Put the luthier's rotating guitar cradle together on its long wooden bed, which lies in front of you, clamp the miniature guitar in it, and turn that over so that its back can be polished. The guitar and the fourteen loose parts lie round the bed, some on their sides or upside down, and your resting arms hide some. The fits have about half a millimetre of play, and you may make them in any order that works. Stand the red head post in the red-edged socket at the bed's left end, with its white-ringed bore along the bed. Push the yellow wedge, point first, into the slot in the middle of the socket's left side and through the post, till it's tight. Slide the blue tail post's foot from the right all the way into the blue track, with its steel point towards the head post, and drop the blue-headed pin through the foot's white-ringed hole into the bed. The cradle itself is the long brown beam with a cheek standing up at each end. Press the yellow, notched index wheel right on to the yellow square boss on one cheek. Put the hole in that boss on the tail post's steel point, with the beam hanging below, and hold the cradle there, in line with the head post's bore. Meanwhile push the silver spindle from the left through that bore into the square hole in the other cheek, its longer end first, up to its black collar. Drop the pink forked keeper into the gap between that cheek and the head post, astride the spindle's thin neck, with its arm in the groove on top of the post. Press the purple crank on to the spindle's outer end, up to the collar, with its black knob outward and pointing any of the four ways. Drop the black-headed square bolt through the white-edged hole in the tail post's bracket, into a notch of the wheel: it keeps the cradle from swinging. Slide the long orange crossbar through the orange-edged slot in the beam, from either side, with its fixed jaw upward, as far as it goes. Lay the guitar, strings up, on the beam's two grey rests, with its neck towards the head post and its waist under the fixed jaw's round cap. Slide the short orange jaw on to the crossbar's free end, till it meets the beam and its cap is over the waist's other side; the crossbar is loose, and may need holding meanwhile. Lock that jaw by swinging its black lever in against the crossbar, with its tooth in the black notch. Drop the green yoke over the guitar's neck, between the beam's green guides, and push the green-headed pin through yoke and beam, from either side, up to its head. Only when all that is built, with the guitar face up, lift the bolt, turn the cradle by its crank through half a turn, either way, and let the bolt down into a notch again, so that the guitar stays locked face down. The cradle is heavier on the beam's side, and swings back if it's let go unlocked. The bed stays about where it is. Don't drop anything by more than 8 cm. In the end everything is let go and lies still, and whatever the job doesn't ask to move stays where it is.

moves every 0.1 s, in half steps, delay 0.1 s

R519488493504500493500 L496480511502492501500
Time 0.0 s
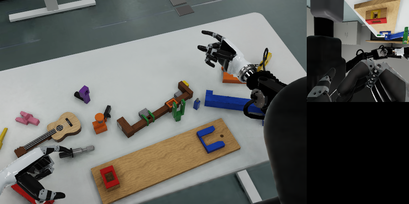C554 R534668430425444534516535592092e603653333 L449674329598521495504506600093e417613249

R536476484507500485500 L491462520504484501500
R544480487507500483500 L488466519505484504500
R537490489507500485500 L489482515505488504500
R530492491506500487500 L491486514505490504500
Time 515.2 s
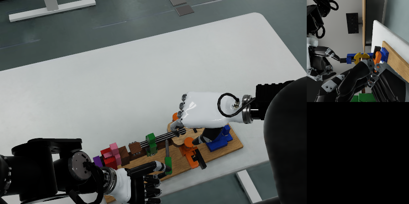C554 R517659345461584462410474535032e625623338 L508679332583500556499600503014e435592292

R527490515493514510500 L494526486497484495490
R522494511496510507500 L495520488497488495490
R522494511496508507500 L498518487499490497490
R523490514496510507500 L500520487501488498490
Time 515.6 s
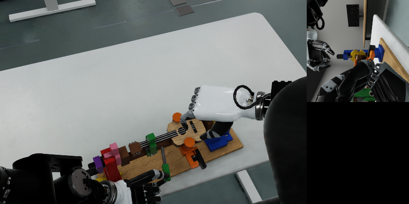C554 R521657347453579462415470542032e632623335 L507683330577497563501600503014e433597292

R526490517494512506500 L500522485501486498490
R525490514493510508500 L500524485501486498490
R525490514495510509500 L504524482501488498490
R520496510496508505500 L503518484499492497490
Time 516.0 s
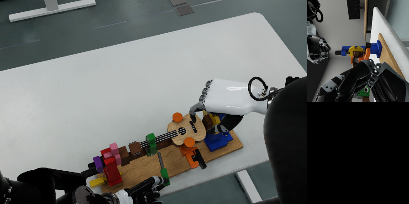C554 R525655350446575462419467549032e636622331 L506686329571495570502600505014e432601292

R519496512496508505500 L502518494499492497490
R520492515496508507500 L500518506501490498490
R524492516495510509500 L501520509499488496490
R526492517495510509500 L501520509499488496490
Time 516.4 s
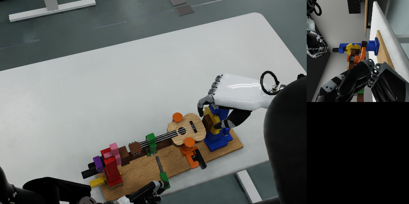C554 R529653353440571463424464554032e640621328 L507690329566494575503600505014e432606293

R526494517494508506500 L500522506501488496490
R522494516494508505500 L500518506501490496490
R524496518496510507500 L502510501
R524496518496510507500
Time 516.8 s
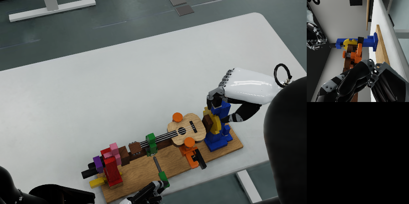C554 R533651356434566464429462560032e644619324 L506693331560492580505600506014e432611294

R528500517494510506500
R527498519496510507500
R527498519496512507500
R524498518496510507500
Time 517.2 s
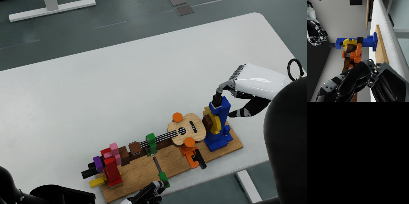C554 R538650359428561467436460566032e647617320 L506693331560492580505600506014e432611294

R522500516494508506500
R526502519494510506500
R527502519496510507500
R527504519496510507500
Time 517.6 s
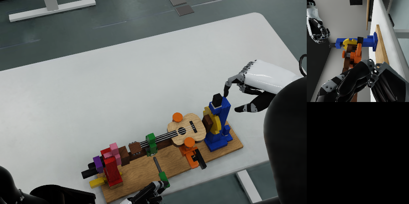C554 R542650362423556469442459571032e649616317 L507693331560492580505600506014e432611294

R527504519494512506500
R522504516494510505500
R522506516496508505500
R524506516496510507500
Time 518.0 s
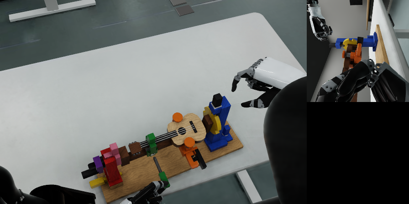C554 R547649366418551473449459576032e651614314 L507693331560492580505600506014e432611294

R527510519494512506500
R527510519494510506500
R526508519494510506500
R521508513496508505500
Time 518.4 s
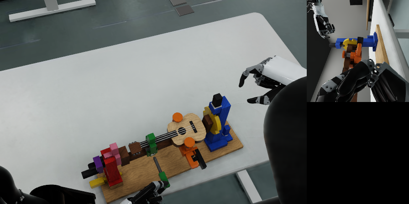C554 R552650370414545477457459581032e652613312 L507693331560492580505600506014e432611294

R519508512496508505500
R522510516494510506500
R526512517495512509500
R526512517495512509500
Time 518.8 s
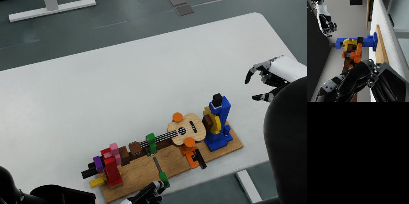C554 R556651373410540481465459584032e652613311 L507693331560492580505600506014e432611294

R526514517494510506500
R519510512496508505500
R519510512496508505500
R522510516494508506500
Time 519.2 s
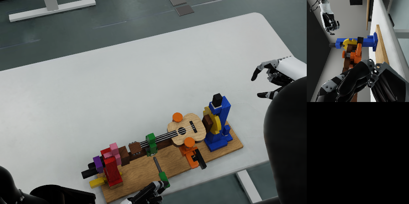C554 R560653376407533487473460588032e653613310 L507693331560492580505600506014e432611294

R526510519494510506500
R526510517494510506500
R526510517494510506500
R523510514496510505500
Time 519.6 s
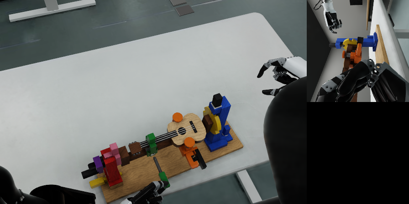C554 R565654380404528492481463591032e653613310 L507693331560492580505600506014e432611294

R521508513496508505500
R522510516494508506500
R526510517494510506500
R524508516494510506500
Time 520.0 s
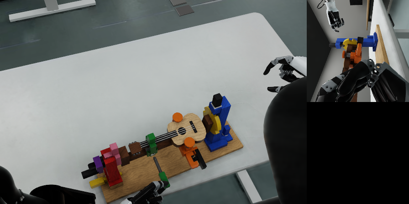C554 R569655383403524496488465593032e653614309 L507693331560492580505600506014e432611294

R524510516494510506500
R524508516494510505500
R523508514494508506500
R525508514496508507500e504512493
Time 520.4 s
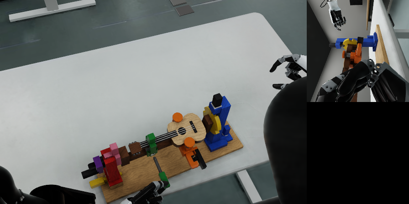C554 R575657386402518503497469595032e653614309 L507693331560492580505600506014e432611294

R524510516494510506500e502514492
R524518512492510506500
R522512511494508505500
R519506512496506505500
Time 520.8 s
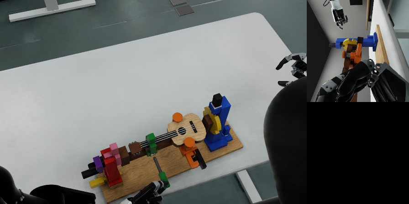C554 R579658389401514508504472596032e654616308 L507693331560492580505600506014e432611294

R515506511496506505500
R514508509494506505500
R512506508497504503500
R512504508497504503500
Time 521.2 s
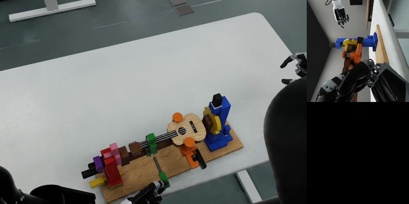C554 R582659391401511512508474596032e654616308 L507693331560492580505600506014e432611294

R510504507497504503500
R510504507497504503500
R508504507
R509504505497502501500
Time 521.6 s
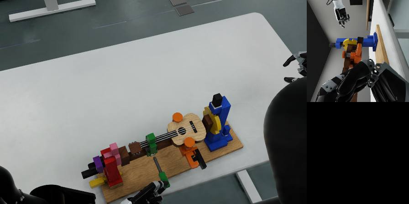C554 R584660393401509514512476596032e654617308 L507693331560492580505600506014e432611294

R509504505497504503500
R507504504
R506504506499502502500
R508504507499504504500
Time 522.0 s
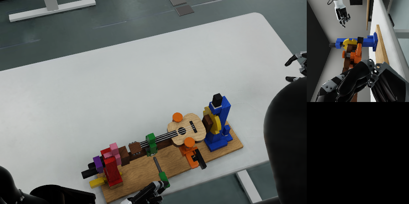C554 R586660394402508516514478596032e654617308 L507693331560492580505600506014e432611294

R509504505
R509504505497502501500
R508504507497504503500e502512494
R506504506e502512492
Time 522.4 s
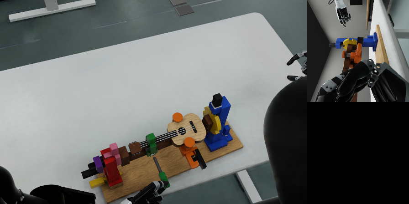C554 R587660395402506518516479596032e654618308 L507693331560492580505600506014e432611294

R506510500
R504506499
hold
hold
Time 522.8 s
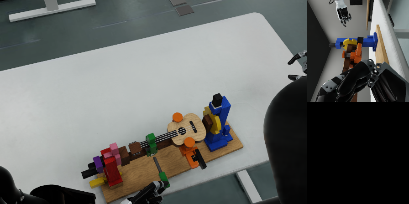C554 R588661396402505519517479596032e654619307 L507693331560492580505600506014e432611294

hold
L499500502
L499498502497500501490
L496498505
L495496509
L494498513
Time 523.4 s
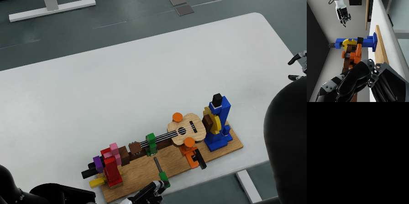C554 R588661396402505519518480596032e654619307 L507693331560493580505600505014e432610294

L494498513
L492498512
L492498512
L492498512
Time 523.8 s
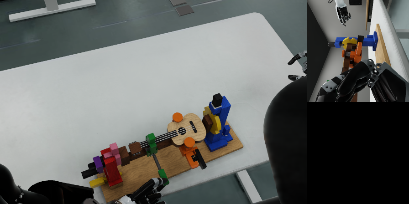C554 R588661396402505519518480596033e654619307 L506693333560493580505600505014e432610295

L494498513
L494500511
L494498513
L494498511
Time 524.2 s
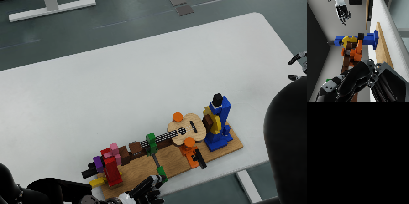C554 R588661396402505519518480596033e654619307 L505693334560493580505600505014e432609295

L494498511
L494498511
L494498513
L492498512
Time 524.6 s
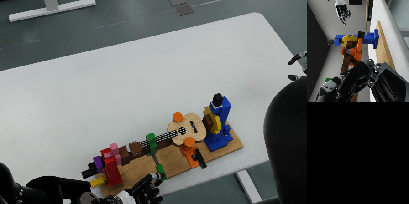C554 R588661396402505519518480596033e654619307 L505693335560493580505600504014e432609295

L500500500500500500490
hold
hold
hold
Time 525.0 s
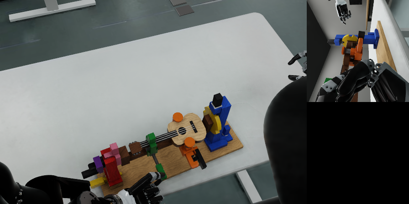C554 R588661396402505519518480596033e654619307 L505693336560493579505600505014e432609295

hold
L499500504
L498500508
L494498511
L494498511
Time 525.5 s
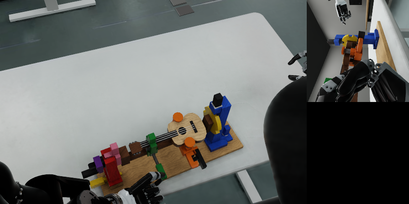C554 R588661396402505519518480596033e654619307 L505693336561494579506600504014e432609295

L494498513
L493498515
L494498513
L494498511
